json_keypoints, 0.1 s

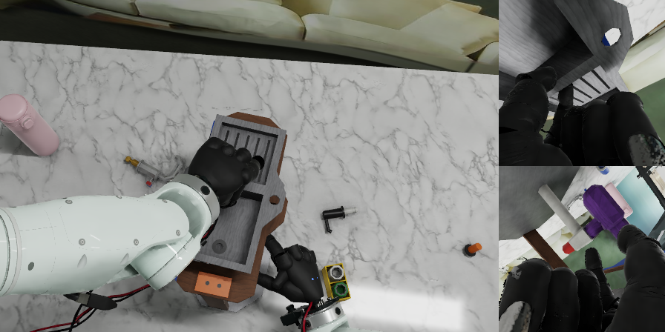R 345 -23 141, 13 99 0, -99 13 -4, 37, tips 9 -125 191, 9 -169 188, -10 -138 116, 10 -132 107, 20 -121 92. L 430 12 306, -6 -33 -94, 99 -16 -1, 13, tips 4 142 189, 5 165 193, -10 135 108, 3 134 100, 19 124 93. Camera 168 -31 1122, 34 3 -94, 8 -100 0
{"right": {"points": [330.0, -142.4, 141.2, 373.5, -27.0, 141.8, 317.4, -19.7, 139.7], "thumb": [9.5, -125.5, 190.7], "index": [9.2, -169.0, 187.8], "middle": [-10.3, -138.0, 115.9], "ring": [10.5, -132.5, 107.2], "little": [20.1, -121.2, 92.2]}, "left": {"points": [438.0, 51.5, 418.9, 446.5, 8.9, 305.9, 414.2, 14.1, 306.2], "thumb": [3.6, 141.7, 188.9], "index": [5.0, 165.0, 192.5], "middle": [-9.7, 134.7, 108.2], "ring": [3.0, 134.0, 100.4], "little": [19.4, 123.8, 92.5]}}

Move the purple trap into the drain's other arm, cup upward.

{"right": {"points": [329.8, -142.2, 141.3, 374.3, -27.0, 142.1, 316.2, -19.5, 139.9], "thumb": [9.7, -125.5, 190.6], "index": [9.4, -168.7, 187.6]}, "left": {"points": [443.1, 46.1, 426.5, 439.2, 5.6, 313.1, 420.1, 11.7, 313.4], "thumb": [3.4, 142.0, 188.7], "index": [5.0, 165.1, 192.6]}}
